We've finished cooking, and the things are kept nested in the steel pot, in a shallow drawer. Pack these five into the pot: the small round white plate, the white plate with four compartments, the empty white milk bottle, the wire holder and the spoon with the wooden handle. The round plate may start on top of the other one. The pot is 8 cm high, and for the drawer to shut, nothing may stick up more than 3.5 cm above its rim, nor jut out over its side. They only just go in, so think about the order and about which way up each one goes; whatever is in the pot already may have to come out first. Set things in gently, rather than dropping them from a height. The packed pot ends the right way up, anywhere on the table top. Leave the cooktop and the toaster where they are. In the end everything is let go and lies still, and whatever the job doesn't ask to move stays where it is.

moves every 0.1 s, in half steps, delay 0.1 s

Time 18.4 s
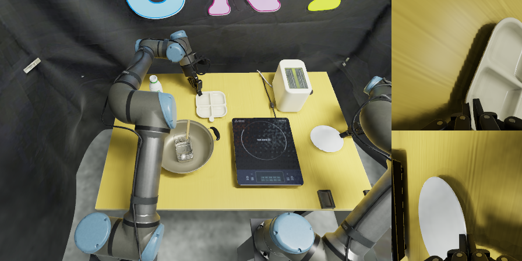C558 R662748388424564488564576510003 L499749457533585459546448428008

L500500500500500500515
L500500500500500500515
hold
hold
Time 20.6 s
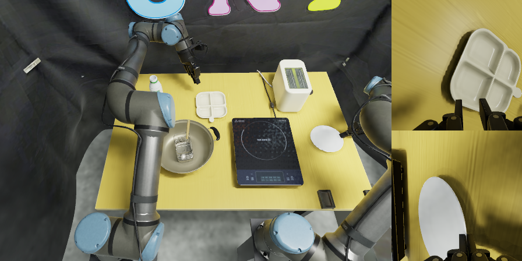C558 R662748388424564488564576510003 L496730461533585459546448428023

hold
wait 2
L498498500
L494492499502500498500
L488486500503500495500
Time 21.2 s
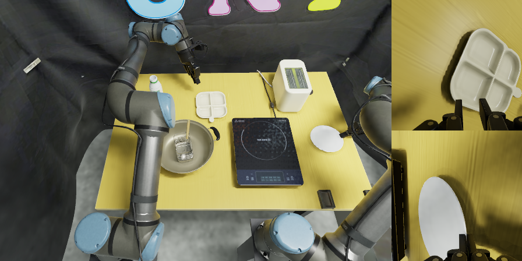C558 R662748388424564488564576510003 L495730461533585459546448428023

L481476497505500493500
L475466497506500491500
L468460492510500488500
L463456489512502486500
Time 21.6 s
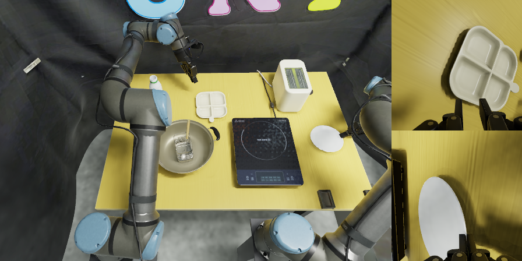C558 R662748388424564488564576510003 L492727461536585461543448426023

L460452481514502485500
L456450474515502485500
L452450462517500485500
L450452452519500484500
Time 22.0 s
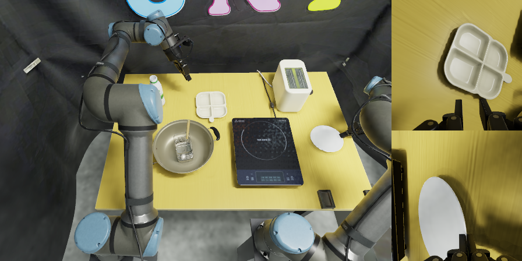C558 R662748388424564488564576510003 L484719457544584468538451422023

L450454442519502482500
L451458432521502484500
L453462421523502483500
L457468410524502485500
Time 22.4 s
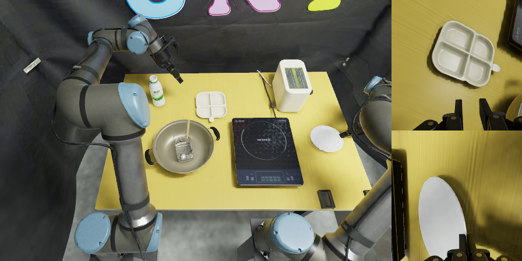C558 R662748388424564488564576510003 L475712446552582478532457415023

L462474403525502483500
L466482396526502485500
L473490391526502487500
L479496388524504489500
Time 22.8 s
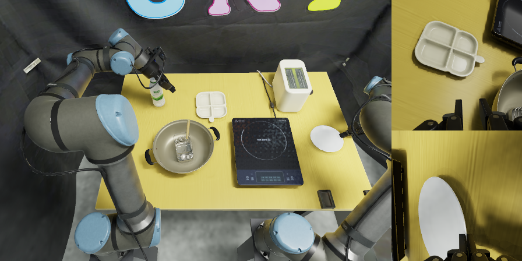C558 R662748388424564488564576510003 L468708428560579490527468409023

L485504387524502489500
L489510388524502489500
L496514391525502491500
L501518396523502492500
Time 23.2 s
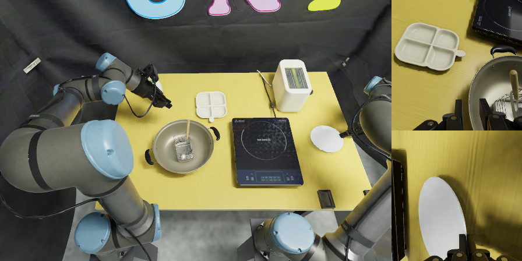C558 R662748388424564488564576510003 L465709408565576501524481405023

L504522402523502494500
L506524411519502494500
L508522423518502497500
L508520435514500497500
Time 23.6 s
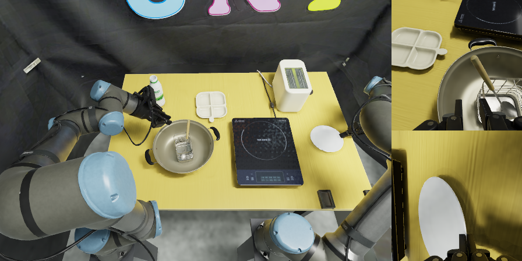C558 R662748388424564488564576510003 L466713390568573510522493403023

L508518448514500497500
L507514460510500498500
L504508477506502499500
L502502489
